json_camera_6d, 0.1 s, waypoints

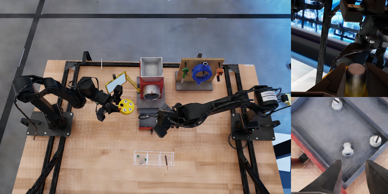R 84 112 1000, -39 11 91, 69 -62 37, 18. L -91 54 903, 89 41 -19, 45 -72 52, 16. Camera 1022, 0 -43 -91
{"right": {"position": [0.084, 0.112, 1.000], "rotation": [-0.608, -0.776, -0.169, 0.689, -0.622, 0.373], "gripper": 0.018}, "left": {"position": [-0.091, 0.054, 0.903], "rotation": [-0.077, 0.553, 0.829, 0.449, -0.723, 0.525], "gripper": 0.016}}

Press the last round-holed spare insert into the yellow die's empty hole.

{"right": {"position": [0.087, 0.120, 1.005], "rotation": [-0.670, -0.696, -0.258, 0.608, -0.714, 0.347], "gripper": 0.019}, "left": {"position": [-0.092, 0.054, 0.903], "rotation": [-0.077, 0.547, 0.834, 0.447, -0.729, 0.519], "gripper": 0.000}}
